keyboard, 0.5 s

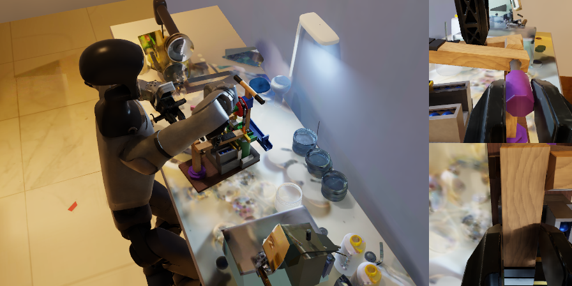R -4 878 784, -4 100 -6, -52 3 85, 22. L -94 874 851, 53 0 -85, -85 -1 -53, 16. Camera 1028, 0 75 67, 100 0 0

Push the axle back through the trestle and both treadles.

R> d1 x4 L> d4 r1 s6 x4
